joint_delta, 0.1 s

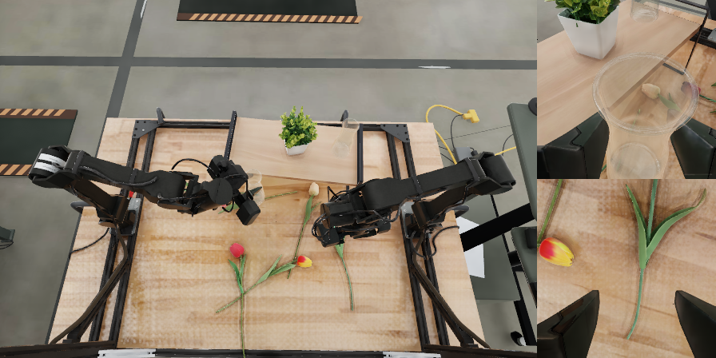R joints 13 84 65 -67 -7 86, -76 -205 131, -13 6 -99, 27 -96 -9, 50. L joints -8 84 61 -17 -36 -25, 44 49 224, 49 -71 -51, -82 -57 0, 38. Camera -310 14 1014, 42 -1 -91, 1 -100 1

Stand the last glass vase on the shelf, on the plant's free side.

R536542506490483571499 L522440566388518518471
